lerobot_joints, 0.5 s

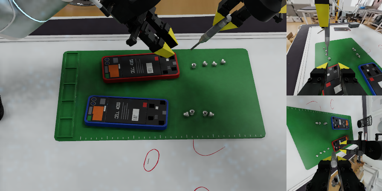R joints -93 56 -30 88 -46 49 -72, 844 -135 137, 11 56 -82, 21 79 57, 14. L joints 82 28 44 71 25 40 12, 851 -43 78, -19 -65 -73, -96 27 1, 27. Camera -4 29 846, 68 -1 -73, -2 -100 0
{"right_j1.pos": -93.0, "right_j2.pos": 56.2, "right_j3.pos": -29.5, "right_j4.pos": 88.4, "right_j5.pos": -46.4, "right_j6.pos": 48.6, "right_j7.pos": -71.6, "right_grip.pos": 16, "left_j1.pos": 82.2, "left_j2.pos": 28.1, "left_j3.pos": 43.8, "left_j4.pos": 70.6, "left_j5.pos": 24.8, "left_j6.pos": 40.3, "left_j7.pos": 12.0, "left_grip.pos": 31}

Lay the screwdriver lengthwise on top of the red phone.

{"right_j1.pos": -79.2, "right_j2.pos": 53.5, "right_j3.pos": -35.2, "right_j4.pos": 87.3, "right_j5.pos": -44.9, "right_j6.pos": 54.8, "right_j7.pos": -75.8, "right_grip.pos": 0, "left_j1.pos": 88.3, "left_j2.pos": 35.1, "left_j3.pos": 34.3, "left_j4.pos": 73.6, "left_j5.pos": 27.3, "left_j6.pos": 35.6, "left_j7.pos": 11.5, "left_grip.pos": 34}
